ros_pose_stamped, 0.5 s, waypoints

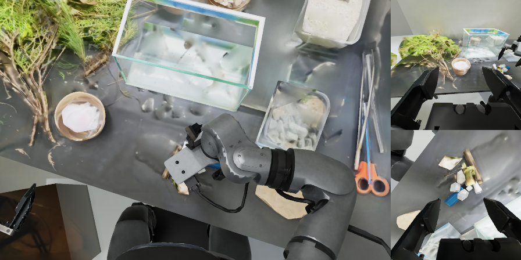R 212 -48 58, -11 11 -99, 83 56 -3, 80. L 160 281 178, 89 -37 -26, -37 -93 6, 80. Camera 146 5 850, 15 -4 -99, 1 -100 5
right_pose: {position: {x: 0.2120, y: -0.0481, z: 0.0583}, orientation: {x: -0.470, y: -0.879, z: -0.021, w: 0.075}}
right_gripper: {position: 0.0798}
left_pose: {position: {x: 0.1598, y: 0.2808, z: 0.1778}, orientation: {x: 0.782, y: -0.131, z: 0.594, w: 0.136}}
left_gripper: {position: 0.0798}

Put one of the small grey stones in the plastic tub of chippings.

right_pose: {position: {x: 0.2180, y: -0.0450, z: 0.0639}, orientation: {x: -0.462, y: -0.884, z: -0.028, w: 0.061}}
